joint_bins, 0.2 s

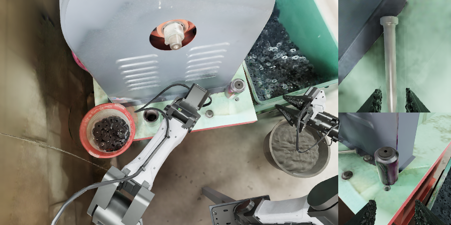R joints -53 108 74 -59 -66 -93, 324 -390 148, 72 56 -41, 61 -79 -1, 39. L joints -42 123 91 -38 -9 9, 379 -84 39, 36 -11 -93, -73 -66 -21, 26. Camera 185 -2 801, 25 -4 -97, -17 -99 0

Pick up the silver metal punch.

128 128 128 128 128 128 106 129 132 129 131 128 127 69
